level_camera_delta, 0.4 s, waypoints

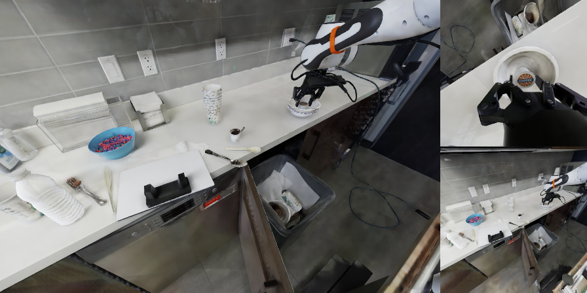R 412 403 780, 0 99 11, -100 0 -3, 63. Camera 451, -3 65 76, 100 5 0

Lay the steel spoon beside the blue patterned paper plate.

R495472494500502500503
